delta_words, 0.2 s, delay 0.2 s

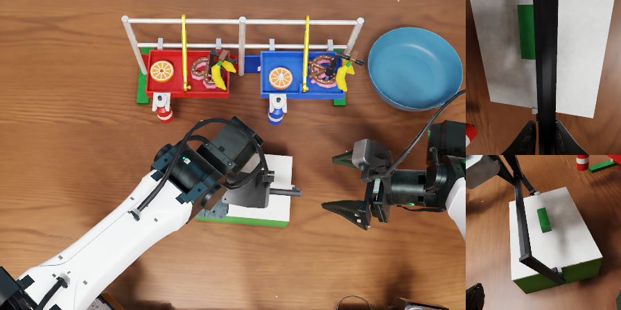R 170 746 212, -88 44 19, 29 19 94, 88. L -41 761 212, 3 97 26, -9 26 -96, 12. Camera 901, -1 94 33, 100 1 0

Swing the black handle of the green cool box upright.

R right 0 tipaway 0 close 1 L up 2 near 1 tipnear 3 cw 1 tipleft 1 close 1
